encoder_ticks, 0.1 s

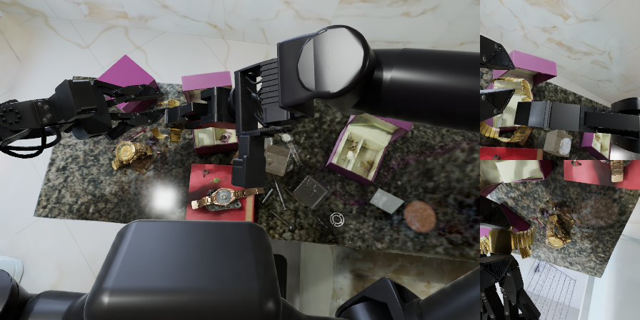R joints 40 -146 -50 -121 -1 -18 10, 346 95 215, 9 74 -66, -24 66 71, 34. L joints -66 96 -50 -149 68 35 -18, 382 140 213, 49 -64 -59, -87 -33 -37, 25. Camera 113 -52 761, 29 4 -96, 9 -100 -1
2499,390,1476,666,2031,1838,2166,34,1294,3139,1474,353,2818,2444,1839,25

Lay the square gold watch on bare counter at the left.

2499,390,1476,666,2031,1838,2166,28,1292,3135,1479,352,2824,2451,1842,12
